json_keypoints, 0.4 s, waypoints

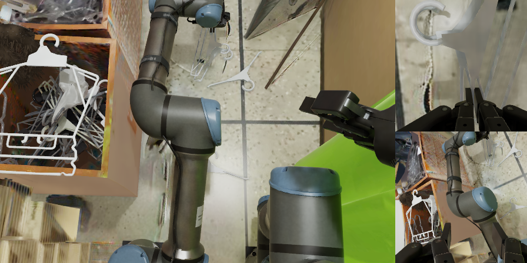R 255 -155 741, 46 48 -75, -22 -75 -62, 50. L 855 4 50, 0 0 -100, -6 100 0, 5. Camera 74 0 1211, 30 3 -95, 5 -100 -2
{"right": {"points": [199.4, -212.7, 831.0, 262.6, -128.9, 762.9, 246.8, -181.9, 719.4]}, "left": {"points": [855.2, 4.0, 170.5, 854.8, 15.9, 50.4, 856.1, -8.6, 50.5]}}

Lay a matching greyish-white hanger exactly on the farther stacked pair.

{"right": {"points": [199.6, -212.8, 831.0, 262.7, -129.0, 763.0, 247.0, -181.9, 719.5]}, "left": {"points": [852.8, -9.8, 148.8, 852.4, -0.3, 28.8, 853.5, -20.2, 28.9]}}
